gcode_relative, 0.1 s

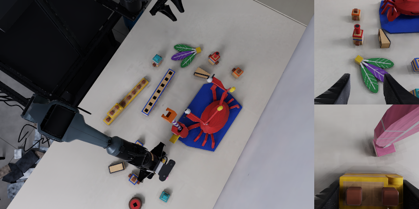R 480 -232 25, 35 1 -94, 1 -100 -1, 63. L 232 279 203, 77 -7 -63, -10 -99 -1, 41. Camera 453 -195 964, -12 18 -98, 84 55 0

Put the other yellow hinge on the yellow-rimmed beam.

T1 G91 G1 X-0.2 Y0.3 Z5.5 A0.0 B-0.1 C0.1 S22.2
T2 G91 G1 X0.0 Y0.0 Z0.0 A0.0 B0.0 C0.0 S42.1
